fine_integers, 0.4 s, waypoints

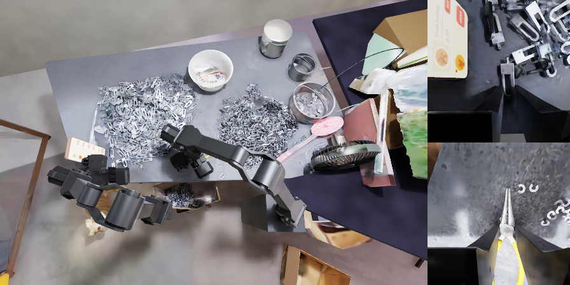R 201 116 13, -1 -2 -100, 84 55 -2, 17. L 146 442 15, 43 0 -90, 2 -100 1, 10. Camera -1 49 860, 30 0 -95, 1 -100 1
20113,11625,1325,14959,27618,-350,1661,14556,44249,1520,30634,286,6857,965

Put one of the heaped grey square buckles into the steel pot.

20145,11680,1593,14941,27609,-369,0,14552,44369,2454,30665,290,6858,0
